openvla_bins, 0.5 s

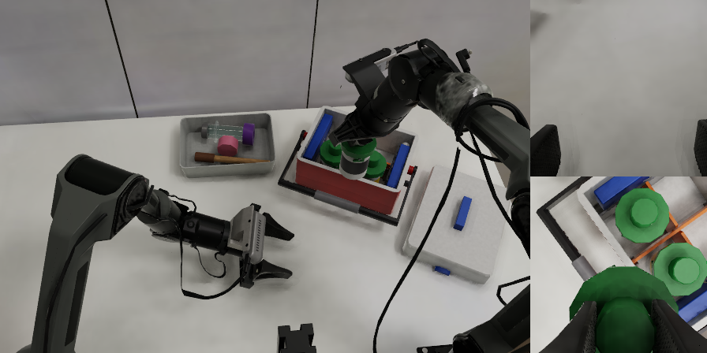R 160 -72 901, -18 29 94, 86 -42 30, 28. L 38 144 987, 90 30 30, -7 80 -59, 71. Camera 919, 0 -59 -81

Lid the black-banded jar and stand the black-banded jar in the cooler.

155 94 153 128 146 152 0 128 128 128 128 128 128 184
